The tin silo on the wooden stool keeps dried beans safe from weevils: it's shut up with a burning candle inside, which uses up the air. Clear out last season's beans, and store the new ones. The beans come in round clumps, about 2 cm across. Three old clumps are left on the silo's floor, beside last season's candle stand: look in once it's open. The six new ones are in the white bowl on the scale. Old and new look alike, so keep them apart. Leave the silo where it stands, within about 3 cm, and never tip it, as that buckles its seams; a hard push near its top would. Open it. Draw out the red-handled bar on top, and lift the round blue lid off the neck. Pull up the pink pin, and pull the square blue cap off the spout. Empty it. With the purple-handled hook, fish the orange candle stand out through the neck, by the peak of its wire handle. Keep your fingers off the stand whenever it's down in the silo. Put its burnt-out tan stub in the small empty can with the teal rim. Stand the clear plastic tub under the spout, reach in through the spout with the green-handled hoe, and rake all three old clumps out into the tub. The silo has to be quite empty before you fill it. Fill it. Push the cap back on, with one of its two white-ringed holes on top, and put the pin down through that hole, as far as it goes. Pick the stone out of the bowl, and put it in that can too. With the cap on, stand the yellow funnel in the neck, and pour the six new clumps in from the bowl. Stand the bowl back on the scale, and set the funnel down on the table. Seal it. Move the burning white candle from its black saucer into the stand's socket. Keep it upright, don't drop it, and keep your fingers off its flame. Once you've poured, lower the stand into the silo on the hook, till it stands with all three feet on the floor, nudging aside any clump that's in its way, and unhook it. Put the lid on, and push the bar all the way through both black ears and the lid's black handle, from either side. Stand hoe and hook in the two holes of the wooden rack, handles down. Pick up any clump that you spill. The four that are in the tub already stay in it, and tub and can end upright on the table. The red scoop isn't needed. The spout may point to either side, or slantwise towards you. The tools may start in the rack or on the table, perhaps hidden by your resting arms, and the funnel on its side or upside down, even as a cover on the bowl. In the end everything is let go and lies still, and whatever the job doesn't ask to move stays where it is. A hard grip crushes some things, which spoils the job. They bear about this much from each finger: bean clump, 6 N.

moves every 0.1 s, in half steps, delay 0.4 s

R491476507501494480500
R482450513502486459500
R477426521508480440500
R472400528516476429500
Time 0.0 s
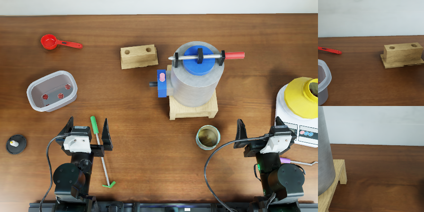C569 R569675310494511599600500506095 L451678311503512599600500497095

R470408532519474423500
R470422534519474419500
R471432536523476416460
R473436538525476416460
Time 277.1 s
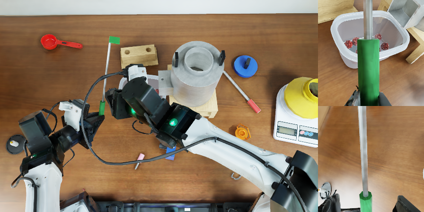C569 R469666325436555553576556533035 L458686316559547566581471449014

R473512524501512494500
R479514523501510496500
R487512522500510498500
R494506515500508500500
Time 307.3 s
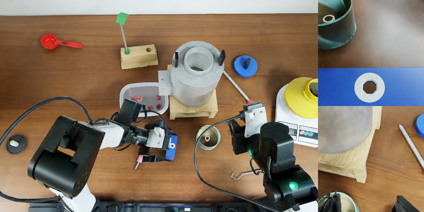C569 R555680311480560577596499526033 L511715297585550483481500402087

R496480503506498501500 L500500500500500500460
R496480503506498501500 L500500502500500502460
R496480503506498503500 L500500502500500502460
R496480503506498503500
R496480503506498501500
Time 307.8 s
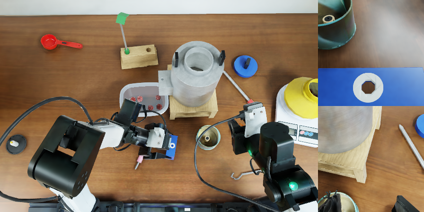C569 R555680311480560577596499526033 L511715297585550483481500402067

R496480501506498501500 L501476504
R496480503506498501500 L501454504
R498480502506498501500 L495434509508500499490
R498482502506498501500 L495418523515500494490
R496480503506498501500 L472406548521498493490
R496482503506498503500 L451398565523498491490
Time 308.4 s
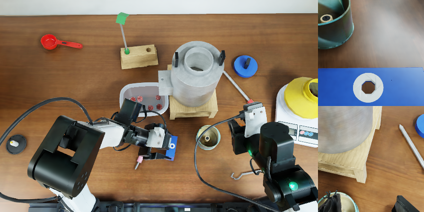C569 R555680311480560577596499526033 L510714294584551480481493402067

R496482503506498503500 L441394597529494488490
R496482503506498503500 L443394611537494487490
R496482503506498501500 L450412606535496489490
R496482503506498501500 L455434595527496492490
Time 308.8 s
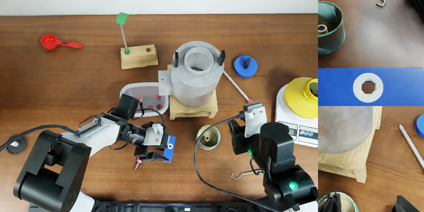C569 R555680311480560577596499526033 L506703296583552478483487402067

R496484503 L458452587522494495490
R496484503 L470468563518496496490
R498486502 L469472565516492498490
R498486502 L464476572510490499490
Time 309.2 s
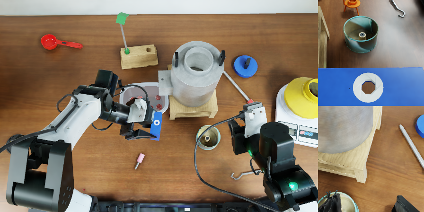C569 R555680311479560577596499527033 L498689311585551487487496401067

R496486503 L454476587508486501490
R496486503 L463484566510490501490
R496486503 L469500567508488503490
R498486502 L472514573505484505490
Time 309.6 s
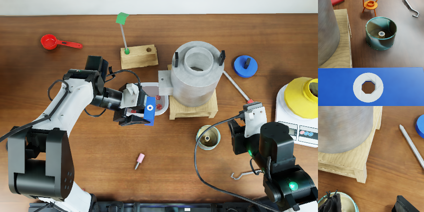C569 R555680311479560577596499527033 L493685321586551491491499400067

R498486502 L467522583501480506490
R496486503 L470516563501484506490
R496488503 L485520551501484506490
R498488502 L494524545503484504490
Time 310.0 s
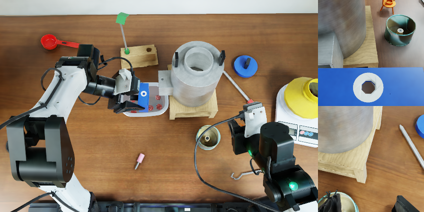C569 R555680311479560577596499527033 L490684331586551497496500400067

R498488502 L499528538499484504490
R496488503 L499530522490486503490
R496488503 L505528509490490503490
R498488502 L513526504492494501490
